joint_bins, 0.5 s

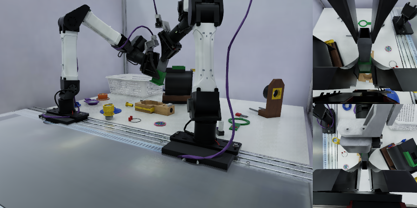R joints 32 104 106 -61 -41 -46, 304 1 250, -1 76 -65, 100 1 -1, 21. L joints -24 94 61 -8 61 36, 304 24 171, 0 -95 -32, -100 0 2, 32. Camera -598 -497 284, 83 50 -23, 51 -86 0

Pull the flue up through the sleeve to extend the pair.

127 128 135 126 126 127 1 128 129 127 129 128 127 0
